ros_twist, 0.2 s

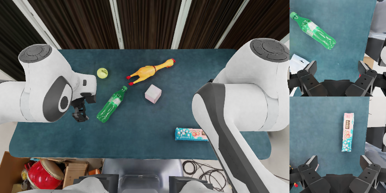R 336 -242 322, 2 -1 -100, -100 -3 -2, 85. L 338 235 274, -3 0 -100, -99 -14 3, 85. Camera 124 -15 877, 41 2 -91, 3 -100 -1

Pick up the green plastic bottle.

right_twist: {linear: {x: 0.000, y: 0.000, z: 0.000}, angular: {x: 0.00, y: 0.00, z: 0.00}}
right_gripper: {position: 0.085}
left_twist: {linear: {x: 0.089, y: -0.036, z: -0.171}, angular: {x: 0.04, y: -0.03, z: 1.09}}
left_gripper: {position: 0.085}
